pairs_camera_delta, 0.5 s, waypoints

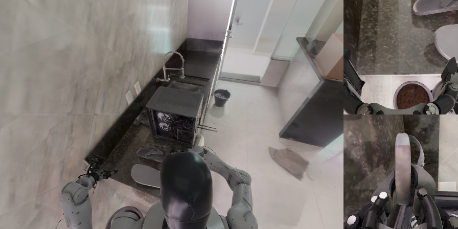R -41 317 1110, -98 14 16, -20 -82 -54, 17. L -409 341 952, 28 -18 94, 94 26 -23, 121. Camera 1103, -4 -70 -71

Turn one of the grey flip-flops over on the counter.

R: position x=+13 y=+26 z=+23 rotation rx=+14.5 ry=-1.0 rz=-2.8 grip=-17
